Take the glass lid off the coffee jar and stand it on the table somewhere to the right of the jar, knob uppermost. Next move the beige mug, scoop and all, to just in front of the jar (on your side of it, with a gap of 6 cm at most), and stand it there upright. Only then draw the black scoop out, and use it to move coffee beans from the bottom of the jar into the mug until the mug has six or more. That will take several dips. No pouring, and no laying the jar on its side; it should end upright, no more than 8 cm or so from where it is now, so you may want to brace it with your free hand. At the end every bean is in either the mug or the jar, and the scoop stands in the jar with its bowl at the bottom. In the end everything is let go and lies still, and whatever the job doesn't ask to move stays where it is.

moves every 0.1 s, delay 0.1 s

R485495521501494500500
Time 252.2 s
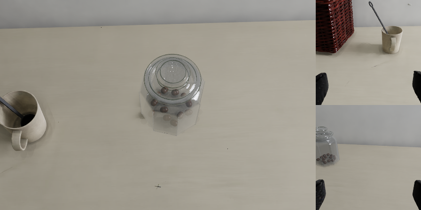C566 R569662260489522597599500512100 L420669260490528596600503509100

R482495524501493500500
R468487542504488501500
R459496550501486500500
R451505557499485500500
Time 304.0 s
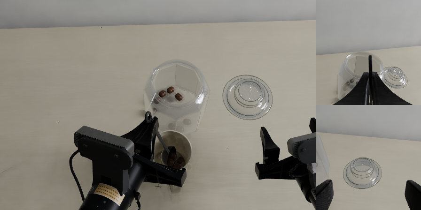C566 R555680322484542589598500518082 L499660317541525588591483463002

L535498485511514524498
L535500484511514523498
L534502482511515523498
L533504481510515523498
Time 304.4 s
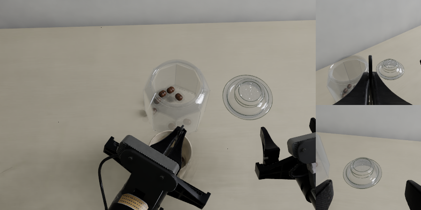C566 R555680322484542589598500518082 L510660312547526584585513449002

L524503487507511516498
L515501492504507509498
L498482500499503496498
L487462504495502487498
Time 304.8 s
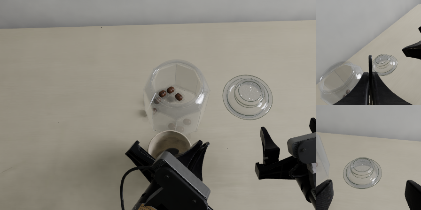C566 R555680322484542589598500518082 L516662307552528581574531441002

L478443507494501481498
L471432510494500478498
L474429511497499480498
L479427511501499483498
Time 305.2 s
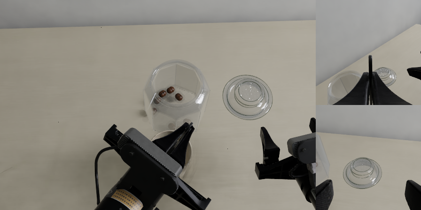C566 R555680322484542589598500518082 L509646310556523580579513440002

L488439522504495488498
L495452532504492492498
L502472549504486494498
L508489561503482496498
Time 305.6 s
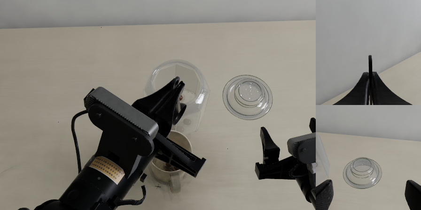C566 R555680322484542589598500518082 L507626318553511584584504446002

L508510558499480497498
L505522549496480497498
L500538532491483495498
L497549521489486493498
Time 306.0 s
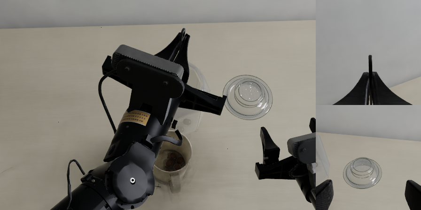C566 R555680322484542589598500518082 L509632337533511594594501466002

L490549515488488487498
L485544514489489482498
L479540513489490477498
L475540513490490474498
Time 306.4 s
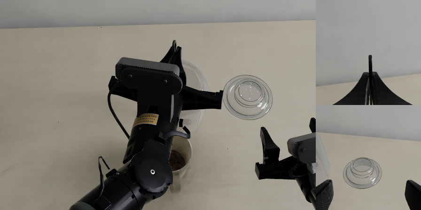C566 R555680322484542589598500518082 L506649341522521595597486481002

L473542513491492474498
L475545511493495475498
L482539508496498481498
L489533505498500487498
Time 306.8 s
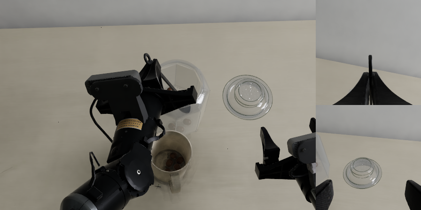C566 R555680322484542589598500518082 L497665345518527595591458494002

L496516503500501493498
L499504503501501497498
L500501502
hold
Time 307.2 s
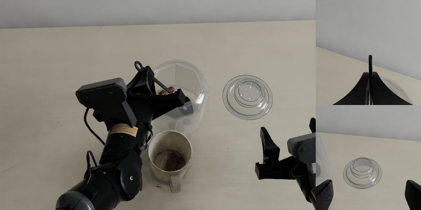C566 R555680322484542589598500518082 L495671346520526594587450496002

hold
L500501501500501500514
L500501500500501500510
L500501500500501500529
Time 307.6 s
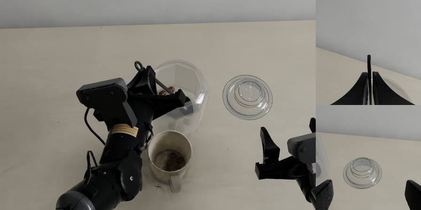C566 R555680322484542589598500518082 L495671346520526594587451495005

L499500500500501500522
L497496489500500499512
L495494476
L487490462
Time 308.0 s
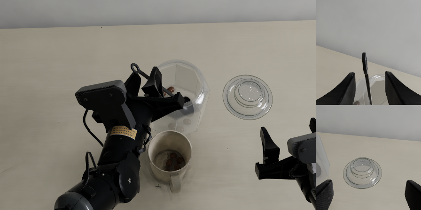C566 R555680322484542589598500518082 L494672344521527594587451495034

L482485453502498499500
L475485445502496499510
L470486440502495499510
L466487437502494498510
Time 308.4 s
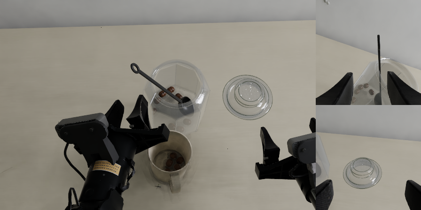C566 R555680322484542589598500518082 L487670328519528594588453497042

L463488436502493498506
L475490458502495497500
L487492480502497498500
L496494495502498498500
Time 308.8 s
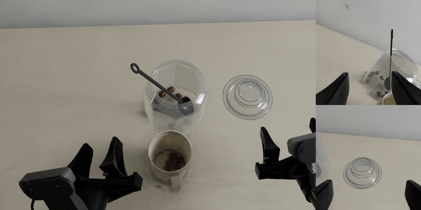C566 R555680322484542589598500518082 L477668311514528595588452501049

L499495498
L499495498
L499496498
L499497499
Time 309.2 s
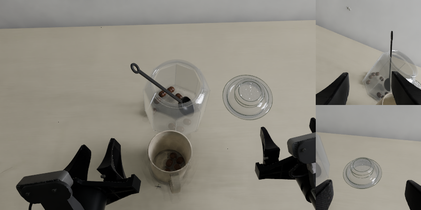C566 R555680322484542589598500518082 L477667310514527595588452501049

L499498499
hold
hold
hold
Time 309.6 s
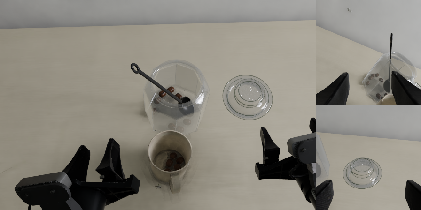C566 R555680322484542589598500518082 L476666310513526596587451501049

hold
hold
hold
hold
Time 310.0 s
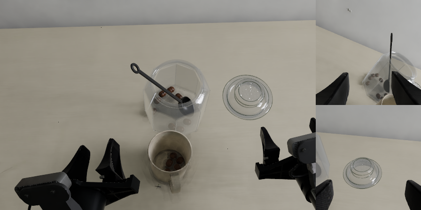C566 R555680322484542589598500518082 L476666310513526596587451501049

hold
hold
hold
hold
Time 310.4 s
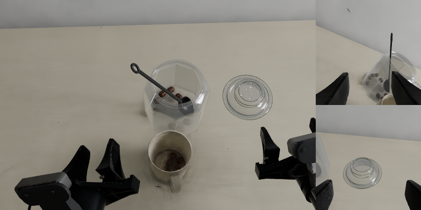C566 R555680322484542589598500518082 L476666310513526596587451501049

hold
hold
hold
hold
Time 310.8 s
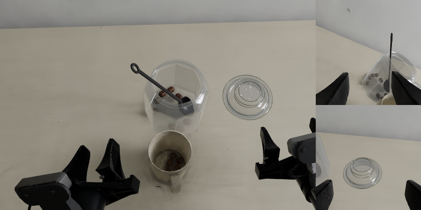C566 R555680322484542589598500518082 L476666310513526596587451501049

done
